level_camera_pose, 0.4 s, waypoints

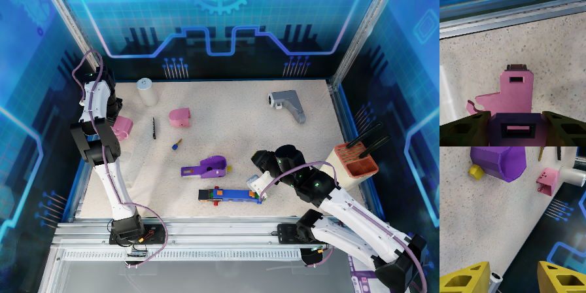R 117 761 372, -52 60 60, -57 -77 28, 35. L -462 831 611, -28 96 6, 16 -1 99, 39. Camera 951, -1 87 49, 100 2 0
R529690343448560560443423528035 L384708403472596506516499599039

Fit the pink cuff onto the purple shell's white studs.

R529690343448561560442423528036 L385707402472596505516499599025
